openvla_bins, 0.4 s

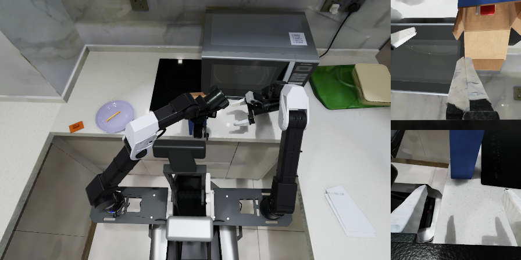R 172 -72 912, -93 20 31, -3 -87 49, 97. L 32 -88 817, 13 -22 97, -99 -14 10, 0. Camera 888, -2 -49 -87

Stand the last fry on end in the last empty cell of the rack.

117 125 120 127 140 126 247 122 126 119 125 129 122 35
